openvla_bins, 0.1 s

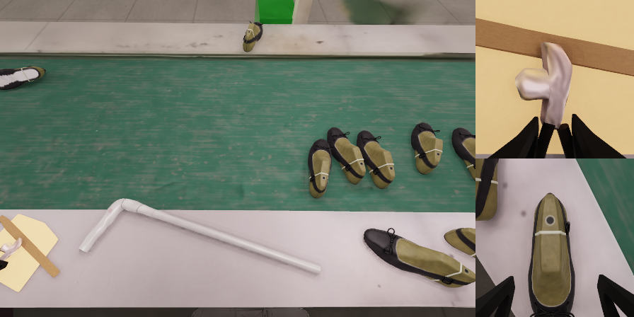R 672 177 533, -26 40 88, 50 -72 48, 73. L -620 271 605, 12 27 96, 92 32 -21, 29. Base. Head 0 57. Camera 679, 1 -55 -84

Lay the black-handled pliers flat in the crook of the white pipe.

129 125 125 129 129 128 210 128 128 127 128 128 128 0 128 128 128 128 128
